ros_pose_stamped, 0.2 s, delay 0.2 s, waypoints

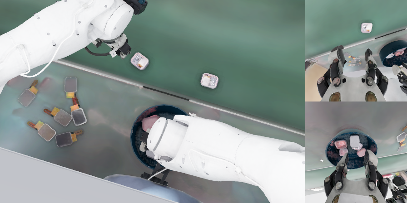R 284 12 91, 0 15 -99, 9 98 15, 48. L 494 191 124, 0 0 -100, -35 -94 0, 59. Camera 183 -7 1225, 18 5 -98, 29 -96 0
right_pose: {position: {x: 0.2839, y: 0.0120, z: 0.0905}, orientation: {x: -0.044, y: -0.996, z: -0.076, w: 0.004}}
right_gripper: {position: 0.0478}
left_pose: {position: {x: 0.4943, y: 0.1915, z: 0.1242}, orientation: {x: 0.984, y: -0.177, z: 0.003, w: 0.001}}
left_gripper: {position: 0.0593}

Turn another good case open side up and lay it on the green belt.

right_pose: {position: {x: 0.2789, y: 0.0120, z: 0.0915}, orientation: {x: -0.038, y: -0.996, z: -0.079, w: 0.008}}
right_gripper: {position: 0.0471}
left_pose: {position: {x: 0.4943, y: 0.1913, z: 0.1247}, orientation: {x: 0.984, y: -0.177, z: 0.003, w: -0.001}}
left_gripper: {position: 0.0605}
